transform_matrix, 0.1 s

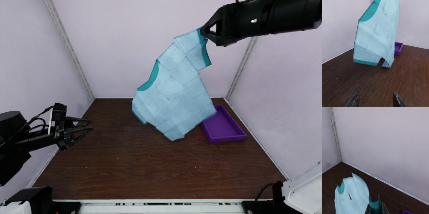R 280 -116 540, 84 49 -24, 53 -84 11, 12. L 208 267 255, 50 -86 -9, -86 -50 1, 41. Camera -79 3 575, 78 0 -63, 0 -100 0
right matrix: 0.145 0.529 0.836 0.280 0.219 -0.842 0.494 -0.116 0.965 0.112 -0.238 0.540; gripper: 0.012
left matrix: 0.052 -0.864 0.501 0.208 -0.073 -0.504 -0.861 0.267 0.996 0.008 -0.090 0.255; gripper: 0.041

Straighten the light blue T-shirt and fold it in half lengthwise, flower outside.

right matrix: 0.095 0.507 0.857 0.278 0.113 -0.860 0.497 -0.122 0.989 0.050 -0.139 0.569; gripper: 0.000
left matrix: 0.052 -0.864 0.501 0.208 -0.073 -0.504 -0.861 0.267 0.996 0.008 -0.090 0.254; gripper: 0.040
